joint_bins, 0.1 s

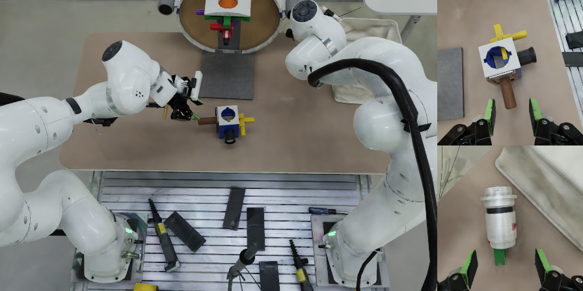R joints 30 11 -13 -118 -28 138 83, 626 -285 89, 32 -29 -90, -71 -71 -3, 75. L joints -47 -29 16 -152 -32 139 90, 339 108 161, -1 -57 -82, -99 14 -9, 47. Camera -245 18 1165, 42 2 -91, 2 -100 -1

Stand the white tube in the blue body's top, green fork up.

128 131 127 129 126 130 128 222 126 128 131 125 123 131 132 134
